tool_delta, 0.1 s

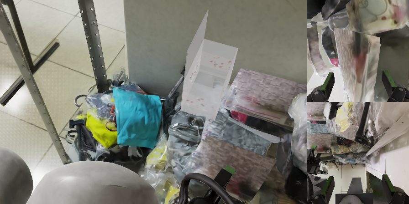R 372 450 159, 19 88 44, 92 0 -38, 90. L 177 824 387, 55 34 77, -20 94 -27, 90. Camera 1099, 0 79 61, 100 0 0

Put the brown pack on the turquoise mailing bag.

R500500500500500500501 L494494495492499498460
